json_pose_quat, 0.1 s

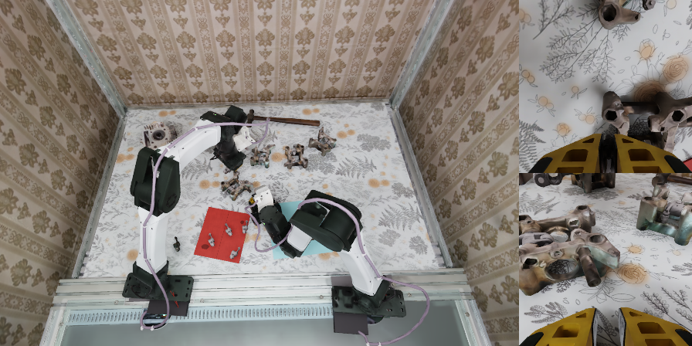R 305 35 26, 82 46 -34, 50 -87 2, 14. L 399 119 88, 11 -7 -99, -67 -74 -2, 6. Camera -152 -30 946, 52 6 -85, 7 -100 -3
{"right": {"position": [0.305, 0.035, 0.026], "rotation": [0.142, -0.789, -0.214, -0.558], "gripper": 0.014}, "left": {"position": [0.399, 0.119, 0.088], "rotation": [0.015, 0.932, -0.357, 0.065], "gripper": 0.006}}

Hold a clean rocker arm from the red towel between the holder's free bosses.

{"right": {"position": [0.302, 0.031, 0.032], "rotation": [0.145, -0.785, -0.199, -0.568], "gripper": 0.013}, "left": {"position": [0.397, 0.091, 0.080], "rotation": [0.030, 0.932, -0.353, 0.081], "gripper": 0.000}}
